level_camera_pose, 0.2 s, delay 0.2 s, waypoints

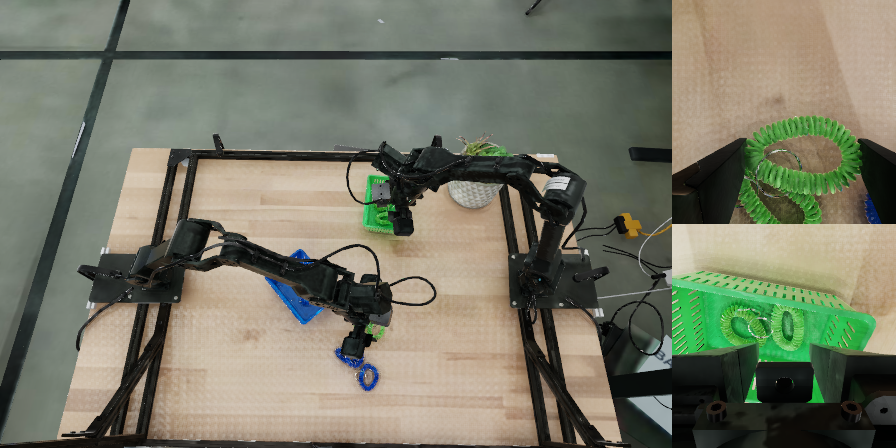R 141 972 487, -24 97 5, 4 6 -100, 40. L 93 989 194, 50 85 -18, -28 -4 -96, 56. Camera 1030, 0 91 42, 100 0 0
R535743372476597505504506400040 L523747298550585482472496404056

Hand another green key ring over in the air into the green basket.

R535736372476597505503506400039 L517739304565571474486478403016
